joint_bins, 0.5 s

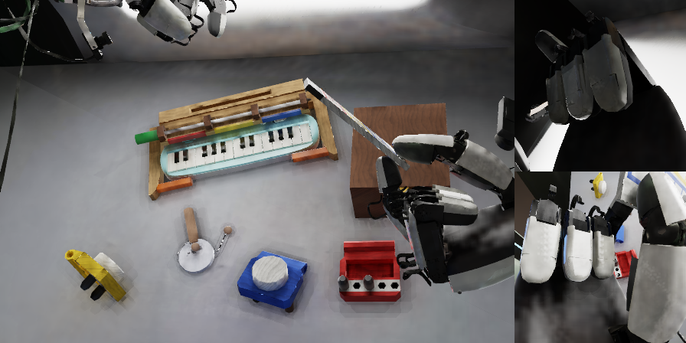R joints -61 -48 78 108 -89 18, 363 -162 257, 73 68 -5, 62 -63 47, 5, tips 40 89 65, 42 58 71, 22 76 5, 36 77 -8, 48 76 -26. L joints -3 -101 147 -53 76 64, 522 65 282, -49 -87 6, 67 -42 -61, 34, tips 37 -96 65, 37 -36 68, 23 -70 6, 37 -68 -8, 51 -65 -21. Camera 6 -211 719, 56 29 -77, 20 -96 -22

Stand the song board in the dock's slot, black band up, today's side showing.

154 92 130 143 135 163 0 128 128 128 128 128 128 128 128 128 128 128 128 128 128 128 121 125 131 128 132 176 85 128 128 128 128 128 128 128 128 128 128 128 128 128 128 128
